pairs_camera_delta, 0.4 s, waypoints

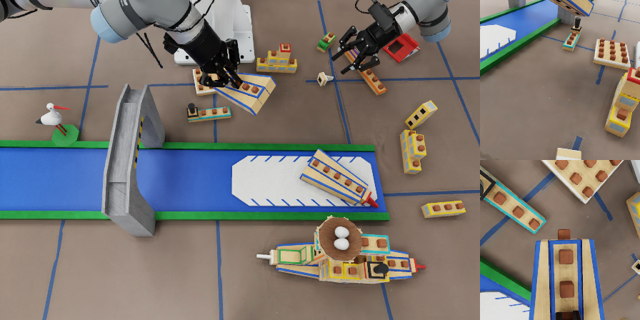R -11 -194 770, 52 41 75, 54 -84 8, 14. L 304 -292 943, -73 52 44, -44 -85 28, 51. Camera 791, 5 -42 -91

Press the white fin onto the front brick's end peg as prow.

R: position x=+0 y=+0 z=+0 rotation rx=+0.0 ry=+0.0 rz=+0.1 grip=-13 | L: position x=+35 y=-8 z=+21 rotation rx=-3.4 ry=+8.8 rz=+4.2 grip=+1
